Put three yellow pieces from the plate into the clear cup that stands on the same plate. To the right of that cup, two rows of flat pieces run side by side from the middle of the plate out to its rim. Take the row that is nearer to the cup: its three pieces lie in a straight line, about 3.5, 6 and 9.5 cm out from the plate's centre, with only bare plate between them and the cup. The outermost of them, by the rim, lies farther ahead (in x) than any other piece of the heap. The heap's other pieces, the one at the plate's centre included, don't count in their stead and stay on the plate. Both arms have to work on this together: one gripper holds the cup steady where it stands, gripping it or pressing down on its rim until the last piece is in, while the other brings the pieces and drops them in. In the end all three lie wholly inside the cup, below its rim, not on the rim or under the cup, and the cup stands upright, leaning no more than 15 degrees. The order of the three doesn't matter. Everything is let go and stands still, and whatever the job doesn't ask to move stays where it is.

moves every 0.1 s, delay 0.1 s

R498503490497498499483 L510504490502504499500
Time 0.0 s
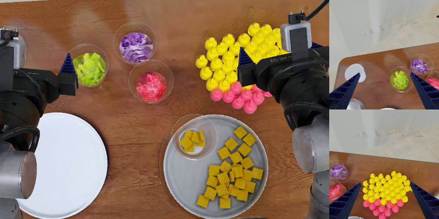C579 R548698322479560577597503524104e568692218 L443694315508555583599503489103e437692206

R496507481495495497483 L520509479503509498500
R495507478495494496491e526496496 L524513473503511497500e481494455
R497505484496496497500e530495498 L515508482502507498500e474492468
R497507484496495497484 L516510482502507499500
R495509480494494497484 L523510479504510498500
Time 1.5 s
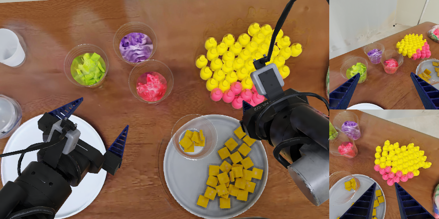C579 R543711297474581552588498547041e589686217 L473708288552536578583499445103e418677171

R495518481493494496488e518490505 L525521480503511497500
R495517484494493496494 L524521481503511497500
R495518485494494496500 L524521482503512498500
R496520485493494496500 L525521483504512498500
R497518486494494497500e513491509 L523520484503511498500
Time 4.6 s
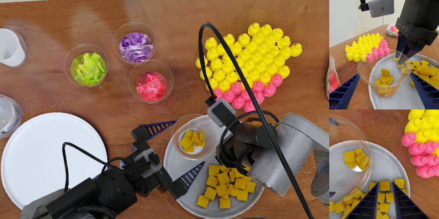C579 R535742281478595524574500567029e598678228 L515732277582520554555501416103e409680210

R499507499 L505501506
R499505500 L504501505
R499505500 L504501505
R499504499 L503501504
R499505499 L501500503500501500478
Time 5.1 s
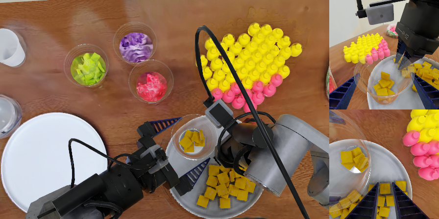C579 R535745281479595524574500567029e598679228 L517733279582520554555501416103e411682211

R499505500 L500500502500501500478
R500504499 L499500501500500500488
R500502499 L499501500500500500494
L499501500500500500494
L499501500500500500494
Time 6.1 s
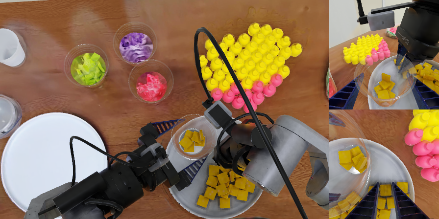C579 R534747280479595523574500567029e597679227 L518733280582519553554501416088e412681213

R500502500
R500503500
R500500500
R500500500
hold
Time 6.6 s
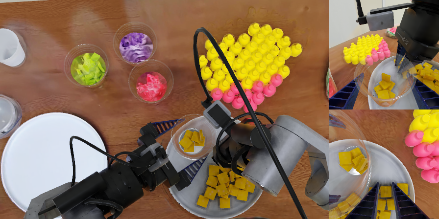C579 R534747281479595524574500568029e597679227 L518733280582519553554501416088e411681213

hold
R502500498
R503500496
R504500495
R505500496
R505500496
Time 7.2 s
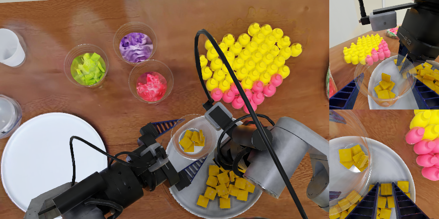C579 R535747280479595523574500568029e598679226 L518733280582519553554501416088e411681213

R503500498501500500480
R501500499501500500480
R501500500500500500489
R500500500500500500490
R500500500500500500490
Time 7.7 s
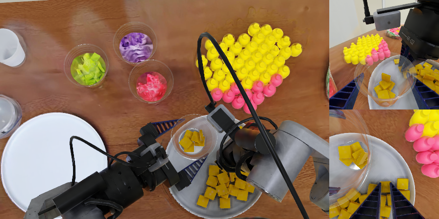C579 R536747279479595524574500567020e599678225 L518733280582519553554501416088e411681213

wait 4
R500487500
R500475500500501501490
R498459503501501504490
R498451502502502505490
R494452504503503504490
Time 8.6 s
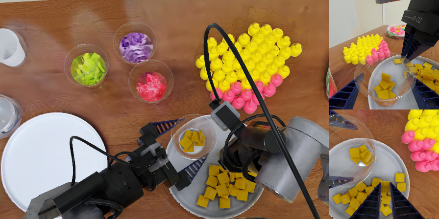C579 R536735278476594524575502566020e600677228 L518733280582519553554501416088e411681213

R489458503502502504490
R476474504502501504490e493496524
R467488504502501503490e486498528
R468494502
R469503502
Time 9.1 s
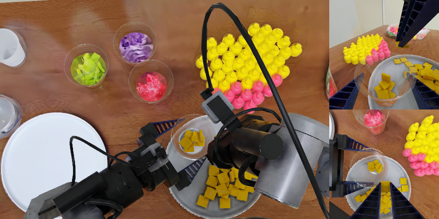C579 R526721280472592528578505563020e597675237 L518733280582519553554501416088e411681213

R470510503
R475512501e486498517
R485507501e496492516
R494510501
R497513500
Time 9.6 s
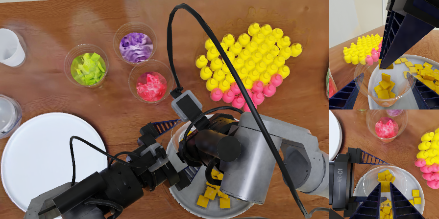C579 R514725281472592528577505563020e589676245 L518733280582519553554501416088e411681213

R498514498
R498511498e504497501
R499509499e505496503
R500507501
R499506500
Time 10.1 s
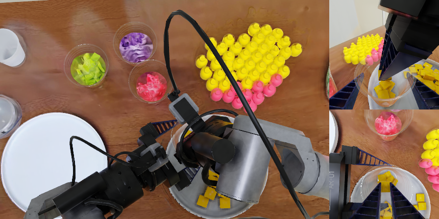C579 R513731281472592528577505563020e590676245 L518733280582519553554501416088e411681213

R499505500
R498506499
R499504499
R499503499499500501514
R499503500500500501509
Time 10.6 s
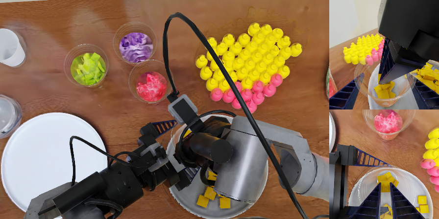C579 R513733281471592528577505563021e590676244 L518733280582519553554501416088e411681213

hold
Re502497504
Re502496504
hold
hold
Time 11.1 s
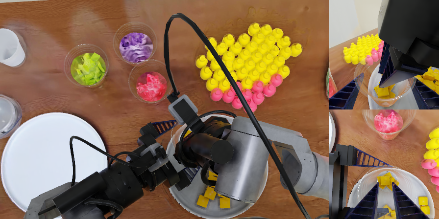C579 R513734281471592528577505563029e591675244 L518733280582519553554501416088e411681213

hold
R502481499
R504463498
R514465497
R525478492
R525488490e527482496
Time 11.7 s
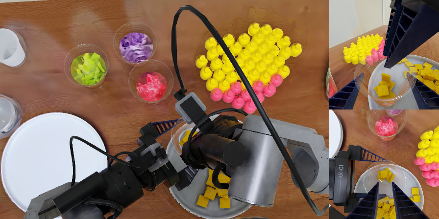C579 R517723279471592527577505563029e594672246 L518733280582519553554501416088e411681213

R526496489499502499500e526481494
R530502488498503498500
R527504488498503498500
R516516493497505496500
R509529495496507495500
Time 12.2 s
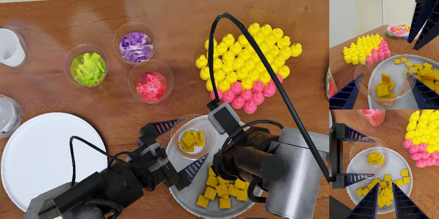C579 R531723274475593526580504560029e606665241 L518733280582519553554501416088e411681213

R505524496497505496500
R502521497497504497500
R500522500497504497500e493504503
R501522499497504497500e494503504
R500517501499503498500
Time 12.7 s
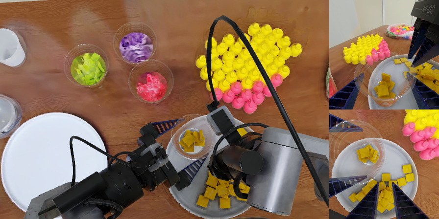C579 R533735273484596523585502552029e602669240 L518733280582519553554501416088e411681213

R500514500499502499500
R500510499499502499500
R500508499
R500507499
R501507499499501499500
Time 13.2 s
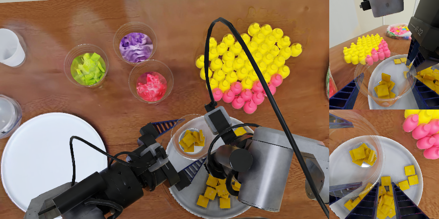C579 R533741273486596522587501549029e600671240 L518733280582519553554501416088e411681213

R500506500
R500506500
R500506501
R500505500499501499500e499498504
R500502499e499498505
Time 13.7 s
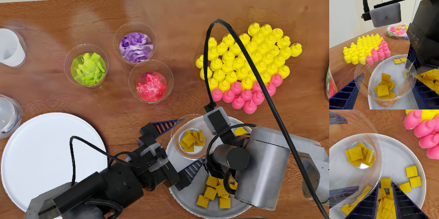C579 R533744273487597521588501548029e599672240 L518733280582519553554501416088e411681213

hold
hold
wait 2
R501502499501498500500
R502504499501497500500
R503505498500497500500
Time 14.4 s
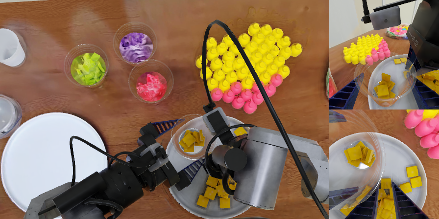C579 R533745273488597521587500549029e599672241 L518733280582519553554501416088e411681213

R502504499
R501504499
R500503500
R500503500
R500503500
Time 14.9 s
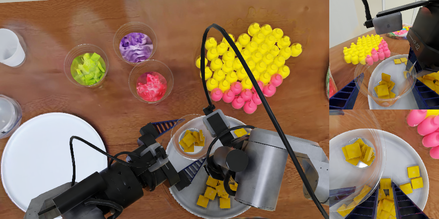C579 R533746272487597521586500551029e600671240 L518733280582519553554501416088e411681213

R500503499
R500502500
R500500500
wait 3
R500500500500500500480
R500500500500500500480
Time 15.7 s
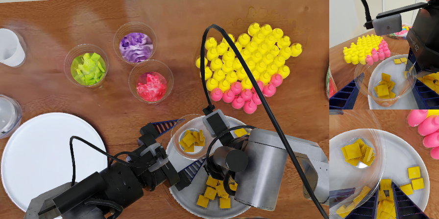C579 R533747272487597521586500551024e600671240 L518733280582519553554501416088e411681213

R500500500500500500490
R500500500500500500490
R500500500500500500490
hold
R501487500501500501490
R501475500
R501461500503498504490
R501451501506497506490
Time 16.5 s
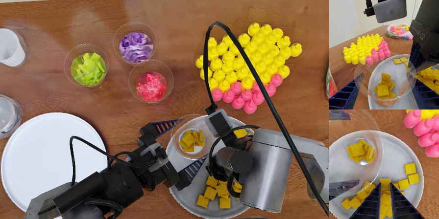C579 R534740272486597522586501551020e601669241 L518733280582519553554501416088e411681213

R499454501506498506490
R496459501505498506490
R484475507504498505490
R471488514504499503490
R467494514503499502490
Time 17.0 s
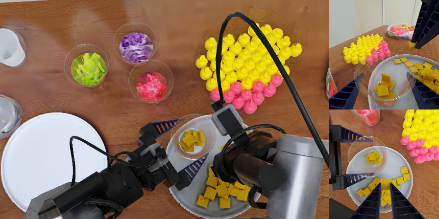C579 R529722274476593529584505554020e605664243 L518733280582519553554501416088e411681213

R468503514
R471510513
R476511511e479502517
R484507507e488496514
R493510504
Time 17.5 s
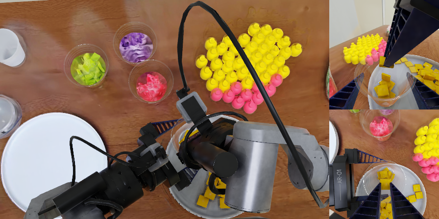C579 R515724280475592531584505555020e592669251 L518733280582519553554501416088e411681213

R497514502
R499515500
R498512499
R499509499
R499507500
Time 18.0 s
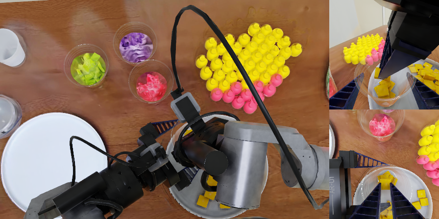C579 R513730281475592531583504555020e591670251 L518733280582519553554501416088e411681213

R499507500
R499506500
R499506500
R499505500
R500503499499500501514
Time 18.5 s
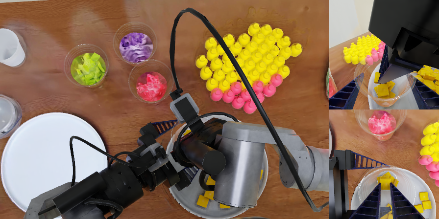C579 R513733281475592531583504555020e591671251 L518733280582519553554501416088e411681213

R500503500500500501509
R501502501
hold
hold
hold
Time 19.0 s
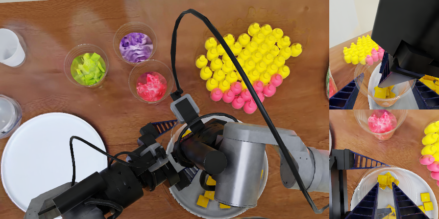C579 R513734281474592531583505555029e592670250 L518733280582519553554501416088e411681213

R502482500
R505463500
R515465504
R526478505
R526487503
R526495502499499499500
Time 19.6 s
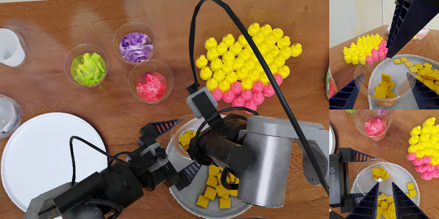C579 R521722281474592531583505555029e598664251 L518733280582519553554501416088e411681213

R531502502498498498500
R531504503499499498500
R523515502498498496500
R517527500496497495500
R513524500496498496500
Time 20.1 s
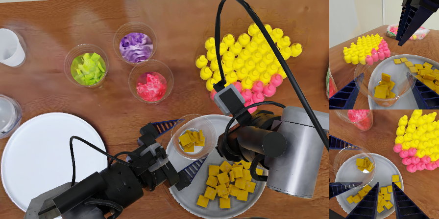C579 R534726283478594527581503558029e608658246 L518733280582519553554501416088e411681213

R509523500497498497500
R505524500498498497500
R504523499498498497500
R503518499498498498500
R503514500
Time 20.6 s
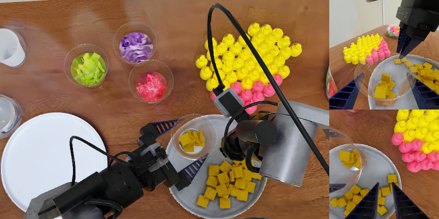C579 R538737283482596522579501562029e607661245 L518733280582519553554501416088e411681213

R502509500499500499500
R501508500
R500508500499499499500
R499507500
R499505501
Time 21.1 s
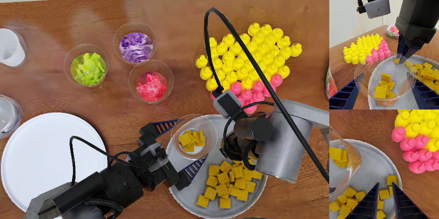C579 R539742282484597520578500562029e605662245 L518733280582519553554501416088e411681213

R499505501
R500506500
R500506499499499499500
R500503500
hold
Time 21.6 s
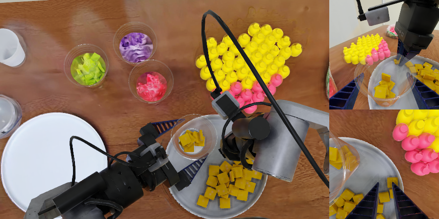C579 R539745282484597519578500563029e604663245 L518733280582519553554501416088e411681213

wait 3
R499501500
R500502499
R500502500
R500503500
R500503500
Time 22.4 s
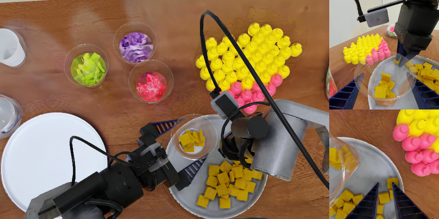C579 R539746283485597519578500563029e604664245 L518733280582519553554501416088e411681213

R500502499
R500500500
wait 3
R497501498
R495502496
R492502493
R491502491
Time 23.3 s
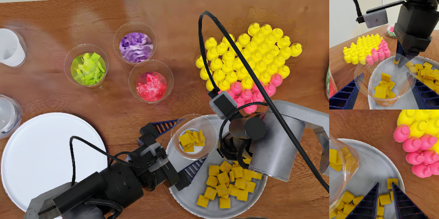C579 R538746283485597520578499563029e603664245 L518733280582519553554501416088e411681213

R494500492
R498498494
R502498499
R505498503
R505498505
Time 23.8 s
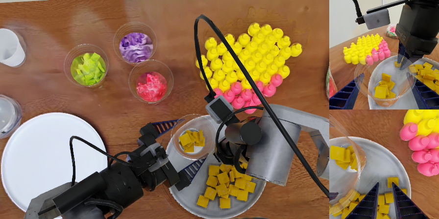C579 R537745281485597518578500563029e603665245 L518733280582519553554501416088e411681213

R504499505
R504499505
R505499505
R504499505
R502499503
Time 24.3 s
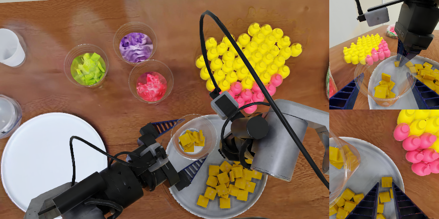C579 R539745282485597518578500563029e604663245 L518733280582519553554501416088e411681213

R500499502
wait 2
R500502500
R500504500
R501504499
R500503498
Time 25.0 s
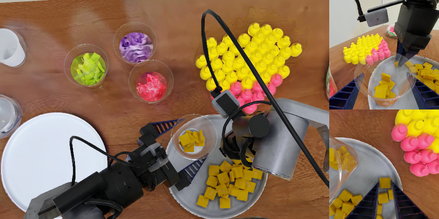C579 R539746283485597519578500563029e604663245 L518733280582519553554501416088e411681213

R500503499
R500503499
R500503499
R499503499
R499503499
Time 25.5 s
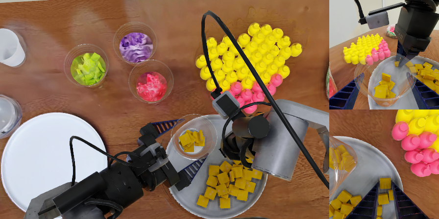C579 R540747283485597519578500563029e604664245 L518733280582519553554501416088e411681213

R500500500
hold
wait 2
R500500500500500500480
R500500500500500500480
R500500500500500500490
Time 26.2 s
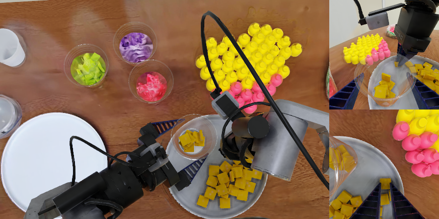C579 R539747283484597519578500563020e604663245 L518733280582519553554501416088e411681213

R500500500500500500490
R500500500500500500490
hold
R500487500501500501490
R500475500
R494461501503501504490
R489452501505501506490
R484453500505501507490
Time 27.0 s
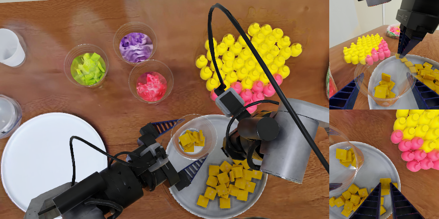C579 R539735283481596521579502562020e607660245 L518733280582519553554501416087e411681213

R479458499505501507490
R472474498504500505490e488510506
R466488498503500504490e477520509
R466495497502500503490
R468503497
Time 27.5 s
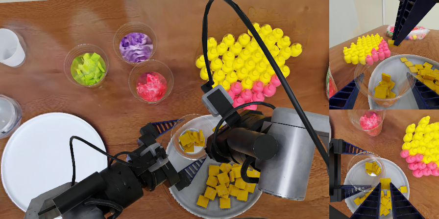C579 R526721282473592528580505560020e603661248 L518733280582519553554501416087e411681213

R470510497
R475512497
R486507499
R494510500
R497514500
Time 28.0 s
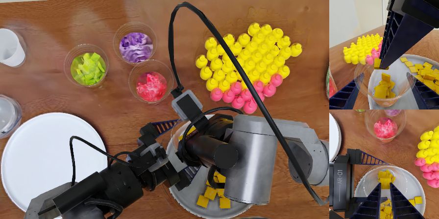C579 R514725281472592529579505561020e592668252 L518733280582519553554501416087e411681213

R498514498
R498511499
R498509499
R498508499
R499507499
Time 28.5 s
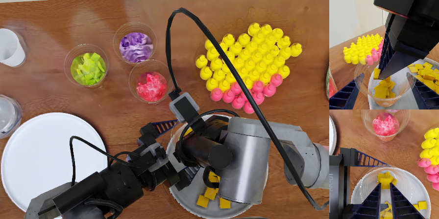C579 R513731281473592529579505561020e592670251 L518733280582519553554501416087e411681213

R499506499
R498506499
R498504499
R499503499500500501514
R499503499500500501509
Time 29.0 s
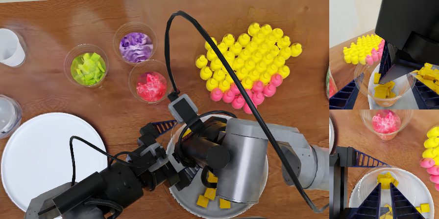C579 R512733281472592529579505561022e591671250 L518733280582519553554501416087e411681213

R501502499
hold
hold
hold
hold
R500485500 L500500500500500500516
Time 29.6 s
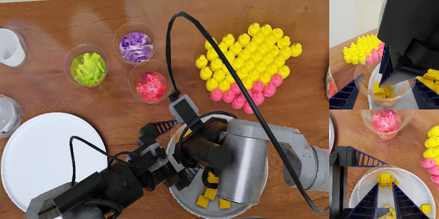C579 R513734281472592529579505561029e592671250 L518733280582519553554501416087e411681213

R500470500 L500500500500500500516
R499475503 L501498500500500500510
R505477506 L492495494
R512472508 L483492489
R507478509 L487496491
